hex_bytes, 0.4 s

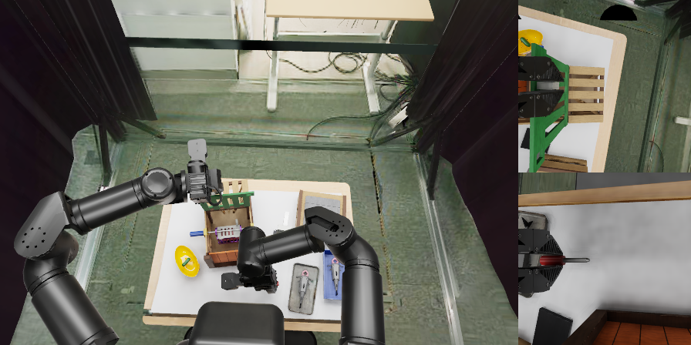R 46 1234 200, 24 97 2, -6 0 100, 15. L -150 958 442, -3 96 27, 99 0 12, 12. Camera 1292, 0 88 47, 100 0 0

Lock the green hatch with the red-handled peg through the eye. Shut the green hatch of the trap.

73582D6E77AD8CC812EBF5A98047E2803884817F49
